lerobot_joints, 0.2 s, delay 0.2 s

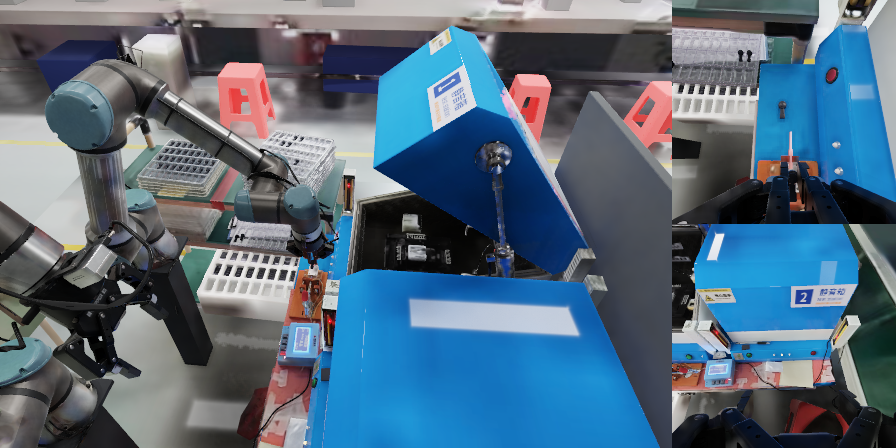R joints -72 -53 -111 -76 82 -164, 377 -312 427, 51 1 -86, -1 -100 -2, 88. L joints -90 -105 -112 -53 108 -270, 522 197 79, 0 31 -95, 100 0 0, 13. Camera 672 -604 944, -8 74 -67, 100 10 -1
{"right_j1.pos": -72.2, "right_j2.pos": -53.5, "right_j3.pos": -111.1, "right_j4.pos": -76.1, "right_j5.pos": 81.7, "right_j6.pos": -163.8, "right_grip.pos": 100, "left_j1.pos": -90.4, "left_j2.pos": -105.4, "left_j3.pos": -112.2, "left_j4.pos": -52.5, "left_j5.pos": 107.8, "left_j6.pos": -270.1, "left_grip.pos": 15}

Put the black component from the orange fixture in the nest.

{"right_j1.pos": -72.2, "right_j2.pos": -53.5, "right_j3.pos": -111.1, "right_j4.pos": -76.1, "right_j5.pos": 81.7, "right_j6.pos": -163.8, "right_grip.pos": 100, "left_j1.pos": -90.2, "left_j2.pos": -102.1, "left_j3.pos": -112.2, "left_j4.pos": -53.1, "left_j5.pos": 107.6, "left_j6.pos": -260.7, "left_grip.pos": 0}
